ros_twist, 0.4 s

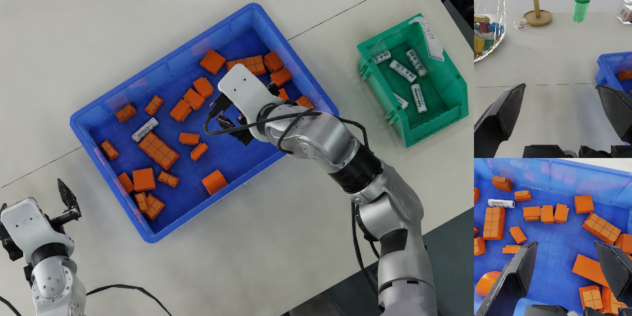R 417 -118 85, 63 23 -74, 38 -92 4, 62. L 409 216 114, 90 1 -44, 1 -100 -1, 81. Camera 150 7 1017, 19 -9 -98, -43 -90 0

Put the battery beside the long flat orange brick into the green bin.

right_twist: {linear: {x: 0.018, y: 0.145, z: -0.022}, angular: {x: 0.11, y: -0.11, z: -0.05}}
right_gripper: {position: 0.062}
left_twist: {linear: {x: 0.001, y: -0.007, z: 0.000}, angular: {x: 0.00, y: 0.00, z: 0.02}}
left_gripper: {position: 0.082}
